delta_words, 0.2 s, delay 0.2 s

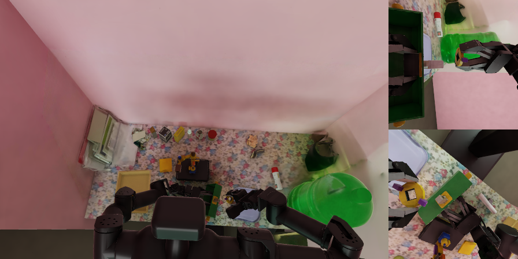R 197 1219 143, -40 91 13, -46 -32 83, 45. L 103 1309 148, 96 8 -27, -27 1 -96, 40. Camera 1399, 0 92 40, 100 -1 0

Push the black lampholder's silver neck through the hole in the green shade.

R left 42 up 30 away 2 tipaway 6 ccw 16 tipright 1 close 45 L left 18 up 45 away 7 tipnear 2 tipright 7 close 40
